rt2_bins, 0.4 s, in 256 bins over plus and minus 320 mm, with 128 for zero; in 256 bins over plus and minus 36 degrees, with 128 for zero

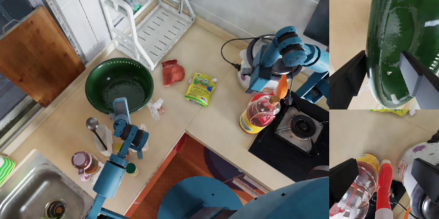R 394 -415 230, 1 -1 -100, 64 -77 1, 72. L 627 68 116, 51 -21 -83, 76 -34 55, 41. Camera 207 139 1074, 32 -22 -92, -56 -83 0

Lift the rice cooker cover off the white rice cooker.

0 128 128 128 128 128 128 0 125 129 135 128 128 128 62
